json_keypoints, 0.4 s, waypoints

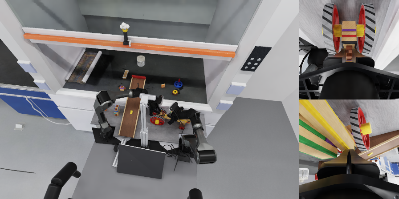R 135 -141 96, 28 61 -74, -88 47 5, 0. L 173 -64 64, -7 -58 -81, 100 -6 -4, 13. Camera -461 -101 1108, 57 10 -82, 17 -98 1
{"right": {"points": [100.5, -214.8, 184.5, 143.4, -146.1, 95.4, 125.8, -136.7, 96.4]}, "left": {"points": [181.7, 5.1, 161.7, 189.5, -65.1, 63.2, 156.9, -63.0, 64.6]}}

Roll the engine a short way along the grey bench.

{"right": {"points": [101.8, -216.4, 192.8, 147.4, -145.7, 106.7, 129.8, -136.2, 107.5]}, "left": {"points": [182.0, 7.0, 161.4, 183.3, -63.3, 63.6, 163.4, -62.2, 64.6]}}
